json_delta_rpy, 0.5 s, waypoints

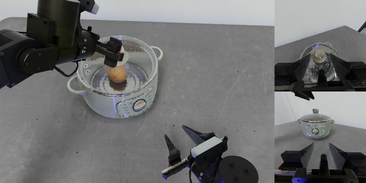R 308 -120 108, 83 49 -27, 51 -86 0, 50. L 476 62 249, 75 -37 -55, -45 -89 -1, 67. Camera 75 -35 606, 58 3 -81, 5 -100 0

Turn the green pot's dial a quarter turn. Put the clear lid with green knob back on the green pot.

{"right": {"position": {"x": 0.0, "y": 0.0, "z": -0.2}, "rotation": {"roll": -0.1, "pitch": 0.0, "yaw": 0.0}, "grip": 0.59}, "left": {"position": {"x": -25.7, "y": 12.5, "z": -3.6}, "rotation": {"roll": 2.2, "pitch": 4.4, "yaw": 0.1}, "grip": 0.78}}
